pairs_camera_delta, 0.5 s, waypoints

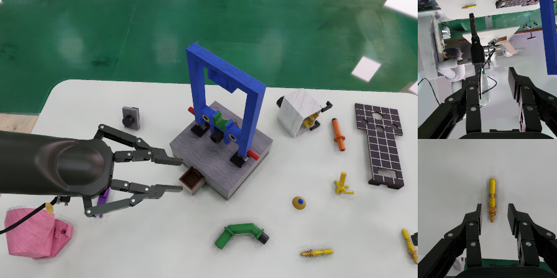R 461 214 543, 2 49 87, 100 0 -2, 34. L -50 51 365, 94 12 32, -1 -93 37, 34. Camera 651, -3 -49 -87

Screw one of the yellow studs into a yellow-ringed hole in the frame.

R: position x=+0 y=+0 z=+0 rotation rx=+0.0 ry=+0.1 rz=+0.0 grip=+1 | L: position x=+0 y=+3 z=-12 rotation rx=-11.4 ry=+0.0 rz=-3.1 grip=+1
